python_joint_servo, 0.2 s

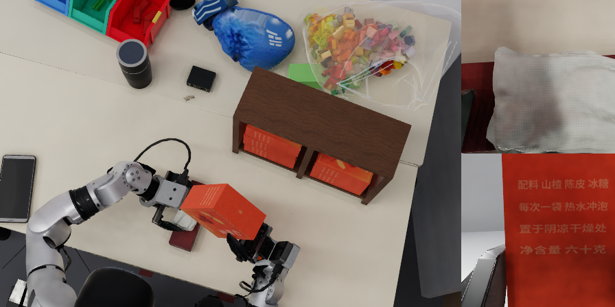R joints -13 -21 -6 -5 76 0 68, 251 -128 241, 20 53 82, 98 -18 -13, 49. L joints -61 40 -49 7 -25 28 -63, 282 -8 49, -7 -74 -67, -100 10 0, 81. Camera 42 -174 1392, 28 8 -96, 30 -95 0
right.servo_j([-0.227, -0.368, -0.111, -0.082, 1.334, -0.004, 1.187])
right.gripper.move(0.049)
left.servo_j([-1.057, 0.696, -0.852, 0.127, -0.441, 0.486, -1.098])
left.gripper.move(0.081)

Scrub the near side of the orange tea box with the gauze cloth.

right.gripper.move(0.007)
left.servo_j([-1.050, 0.688, -0.857, 0.126, -0.439, 0.484, -1.094])
left.gripper.move(0.078)
